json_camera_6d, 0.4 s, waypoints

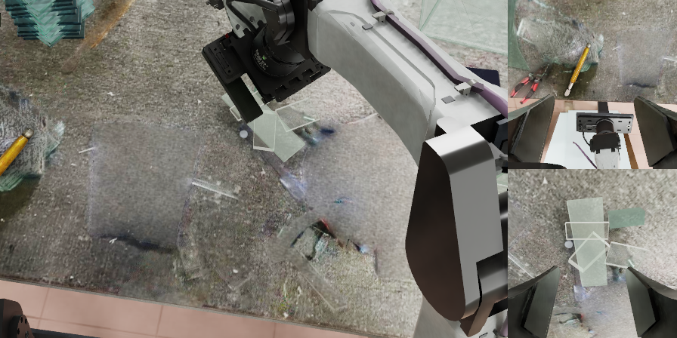R 18 -92 717, -28 11 96, 80 -53 29, 73. L -269 -140 468, -3 -6 100, 99 13 3, 87. Camera 699, 8 -37 -93
{"right": {"position": [0.018, -0.092, 0.717], "rotation": [-0.539, -0.840, -0.059, 0.796, -0.531, 0.290], "gripper": 0.073}, "left": {"position": [-0.269, -0.140, 0.468], "rotation": [0.136, -0.989, -0.057, 0.990, 0.134, 0.035], "gripper": 0.087}}

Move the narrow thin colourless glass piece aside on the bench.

{"right": {"position": [-0.006, -0.099, 0.743], "rotation": [-0.559, -0.827, -0.065, 0.784, -0.552, 0.285], "gripper": 0.072}, "left": {"position": [-0.269, -0.140, 0.468], "rotation": [0.136, -0.989, -0.058, 0.990, 0.134, 0.034], "gripper": 0.087}}
